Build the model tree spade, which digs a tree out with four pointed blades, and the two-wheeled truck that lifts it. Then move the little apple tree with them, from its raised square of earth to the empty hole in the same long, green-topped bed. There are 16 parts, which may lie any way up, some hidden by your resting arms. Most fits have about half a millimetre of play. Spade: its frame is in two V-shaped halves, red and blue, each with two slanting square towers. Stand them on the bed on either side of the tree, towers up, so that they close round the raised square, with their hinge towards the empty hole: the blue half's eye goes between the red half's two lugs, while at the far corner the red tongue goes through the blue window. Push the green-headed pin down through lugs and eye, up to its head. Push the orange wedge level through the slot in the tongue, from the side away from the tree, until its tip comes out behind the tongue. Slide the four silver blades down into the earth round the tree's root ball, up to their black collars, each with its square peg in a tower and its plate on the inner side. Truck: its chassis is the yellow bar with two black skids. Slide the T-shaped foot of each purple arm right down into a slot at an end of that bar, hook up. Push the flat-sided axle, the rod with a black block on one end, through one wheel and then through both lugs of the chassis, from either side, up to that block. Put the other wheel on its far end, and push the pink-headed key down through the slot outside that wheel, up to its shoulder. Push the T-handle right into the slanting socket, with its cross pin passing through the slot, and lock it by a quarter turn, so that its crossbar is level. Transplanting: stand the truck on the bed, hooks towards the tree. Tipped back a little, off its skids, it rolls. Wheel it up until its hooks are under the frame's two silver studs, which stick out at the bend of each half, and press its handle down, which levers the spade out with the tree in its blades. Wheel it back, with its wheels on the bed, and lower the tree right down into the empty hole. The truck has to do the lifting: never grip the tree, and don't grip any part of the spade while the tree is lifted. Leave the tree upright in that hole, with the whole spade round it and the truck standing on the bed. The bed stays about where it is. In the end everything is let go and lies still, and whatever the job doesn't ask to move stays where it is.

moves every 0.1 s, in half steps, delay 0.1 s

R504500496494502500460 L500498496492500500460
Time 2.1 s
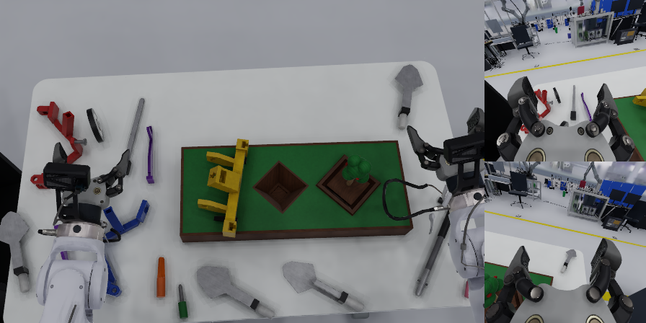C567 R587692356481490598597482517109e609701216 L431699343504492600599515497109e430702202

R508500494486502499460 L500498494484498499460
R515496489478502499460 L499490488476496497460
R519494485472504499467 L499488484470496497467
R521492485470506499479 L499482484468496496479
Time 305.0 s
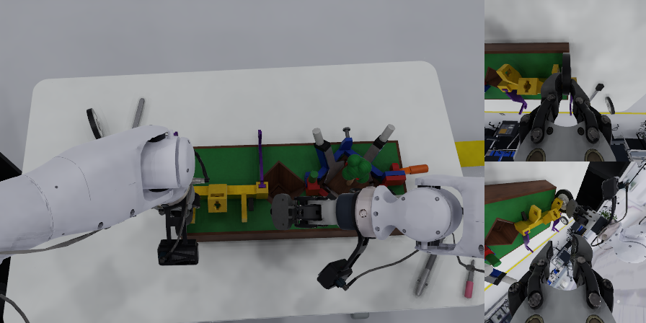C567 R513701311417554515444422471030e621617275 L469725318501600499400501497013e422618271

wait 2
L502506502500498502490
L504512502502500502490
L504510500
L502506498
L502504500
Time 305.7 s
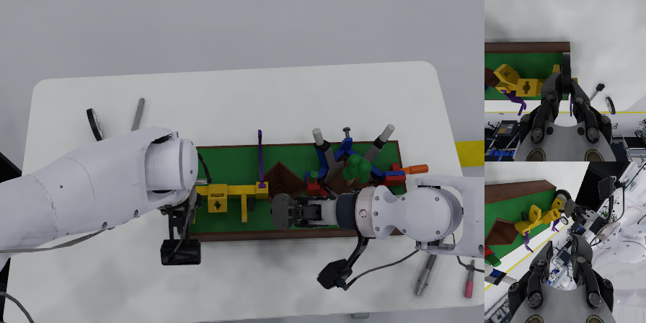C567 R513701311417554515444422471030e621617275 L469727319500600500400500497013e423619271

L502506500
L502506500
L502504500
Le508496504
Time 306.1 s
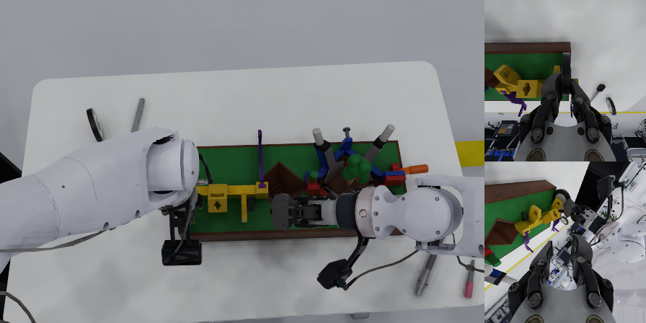C567 R513701311417554515444422471030e621617275 L469727319500600500400500497013e423619272

L500500500
L500500500
hold
hold
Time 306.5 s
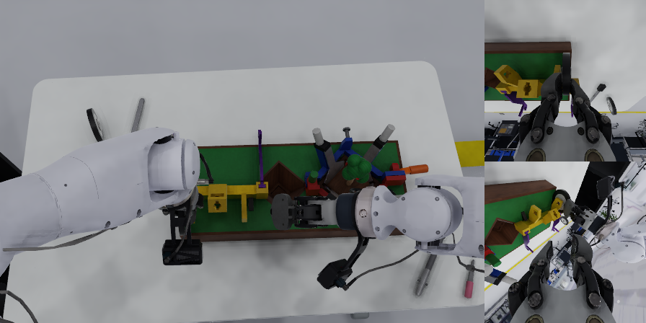C567 R513701311417554515444422471030e621617275 L470727319500600500400500497013e424619272

L500500500500498500514
L500500500500498500514
L498500500500500500512
hold
hold
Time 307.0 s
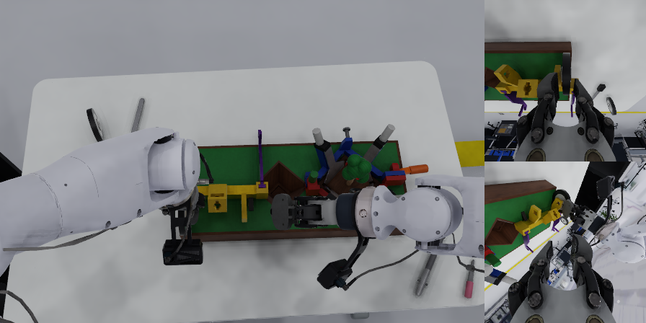C567 R513701311417554515444422471030e621617275 L470727319500600500400500497026e424619272

hold
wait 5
L500488500500500500515
L500474500500500500515
L494462506502502500509
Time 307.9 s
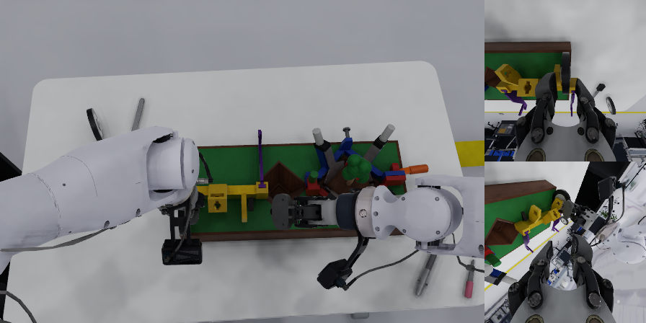C567 R513701311417554515444422471030e621617275 L469726319500600500400500497036e423618271

L487458511
L465478526506504500500
L448500540510506498500
L446510535510504500500
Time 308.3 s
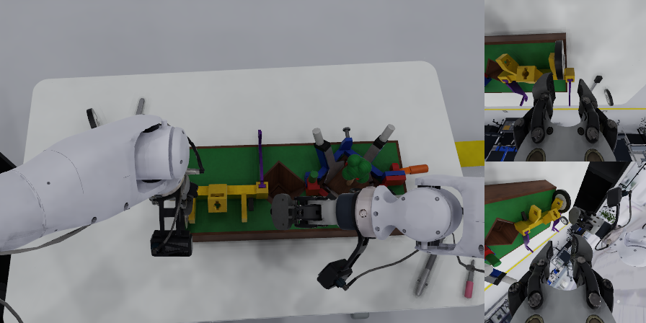C567 R513701311417554515444422471030e621617275 L465720322501600503400501500041e422614269

L448512536510504500500
L446516537510506500500
L438520541510504500500
L461514526
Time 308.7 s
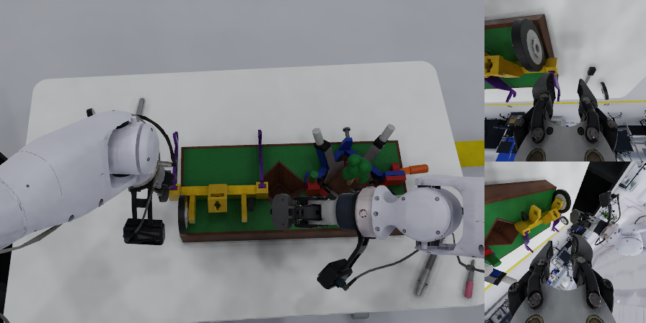C567 R513701311417554515444422471030e621617275 L454722330501599511400501505041e418616267

L461514526506502500500
L452516536508506498500
L438520541510504500500
L459514528506502500500
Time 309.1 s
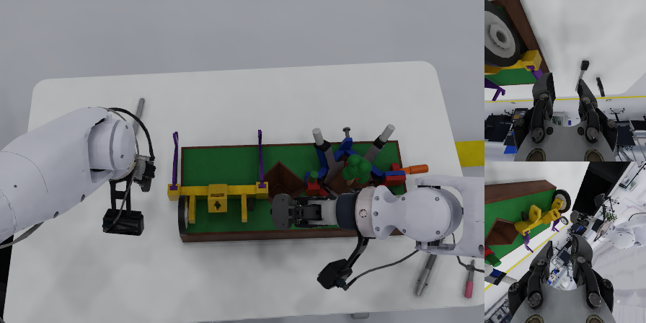C567 R513701311417554515444422471030e621617275 L445725337502599516400501509041e416619267

L463518524506502500500
L452526534508506500500
L444530535508504500500
L461540524
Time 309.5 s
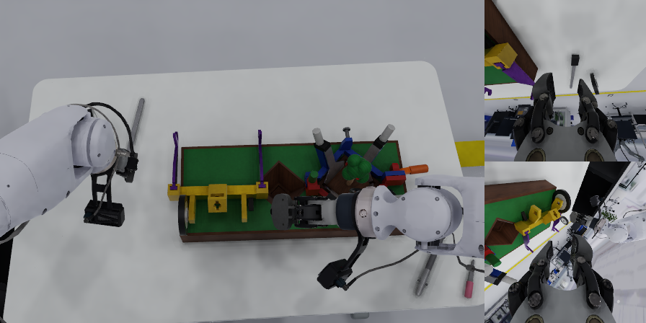C567 R513701311417554515444422471030e621617275 L436729343503598521401501512041e415623267

L481546513504500500500
L494544506
L494536506
L496524506
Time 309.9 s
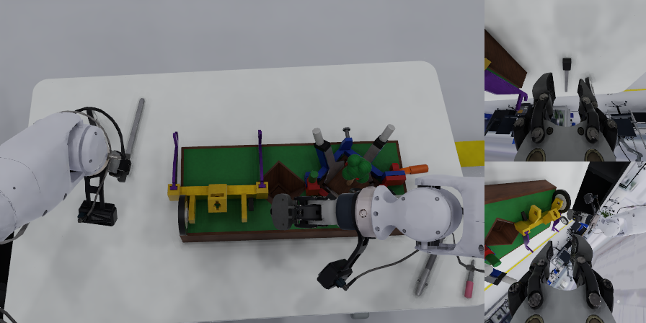C567 R513701311417554515444422471030e621617275 L431737346503597523401500513041e416629269

L500520506
L504518506
L504516504
L504516504
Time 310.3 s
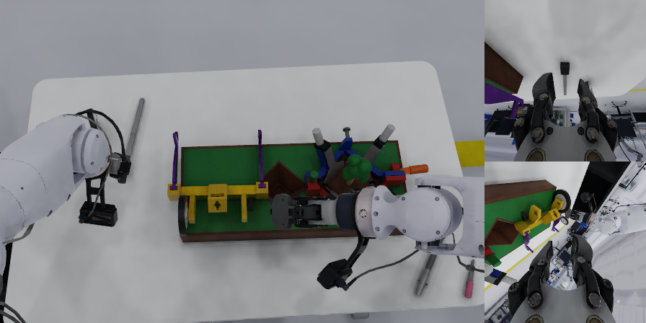C567 R513701311417554515444422471030e621617275 L431741347503597523401500513041e418632270

L504516504
L506516502
L504510502
L504506502
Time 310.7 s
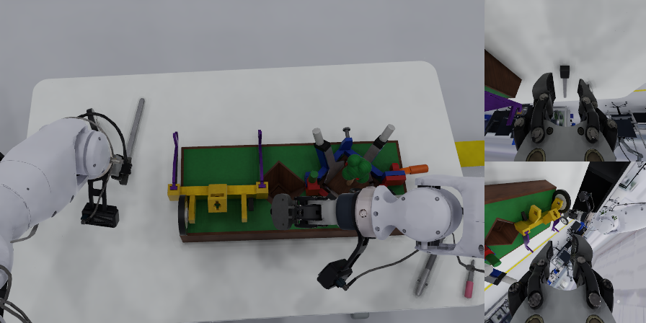C567 R513701311417554515444422471030e621617275 L431744347503597523401500513041e418634271

L504502504
L506500502
L504500502e494506496
L504500502
